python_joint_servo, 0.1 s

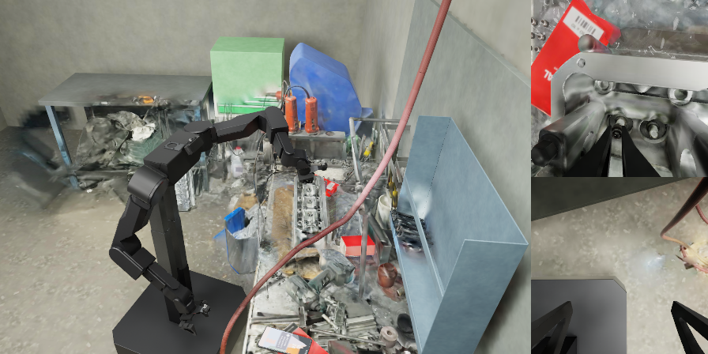R joints 23 8 -3 -79 -7 4 30, 313 -271 -328, 44 0 -90, 0 -100 0, 99. L joints 94 -44 -104 97 98 77 -64, 610 316 123, 20 27 -94, 39 -90 -18, 10. Torso joints 12. Base. Camera 986 -1185 1214, -30 77 -56, 93 37 0
right.servo_j([0.395, 0.144, -0.046, -1.375, -0.130, 0.070, 0.532])
right.gripper.move(0.099)
left.servo_j([1.633, -0.762, -1.819, 1.701, 1.705, 1.346, -1.118])
left.gripper.move(0.010)
torso.move(0.012)
base.move(0.000, 0.000, 0.000)

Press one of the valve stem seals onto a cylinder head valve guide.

left.servo_j([1.629, -0.768, -1.818, 1.701, 1.705, 1.346, -1.114])
left.gripper.move(0.005)
